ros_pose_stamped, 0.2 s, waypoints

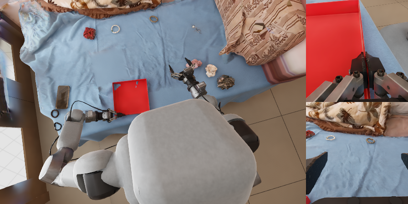R 423 -203 263, 95 17 -25, 18 -98 2, 100. L 245 186 19, -14 -88 -45, -99 16 0, 2. Camera 70 33 1137, 18 -5 -98, -26 -96 0
right_pose: {position: {x: 0.4232, y: -0.2030, z: 0.2632}, orientation: {x: -0.788, y: -0.076, z: -0.609, w: 0.048}}
right_gripper: {position: 0.1004}
left_pose: {position: {x: 0.2451, y: 0.1860, z: 0.0192}, orientation: {x: 0.551, y: -0.649, z: 0.341, w: 0.399}}
left_gripper: {position: 0.0017}

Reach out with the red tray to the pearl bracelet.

left_pose: {position: {x: 0.2476, y: 0.1873, z: 0.0628}, orientation: {x: 0.552, y: -0.649, z: 0.339, w: 0.399}}
left_gripper: {position: 0.0000}
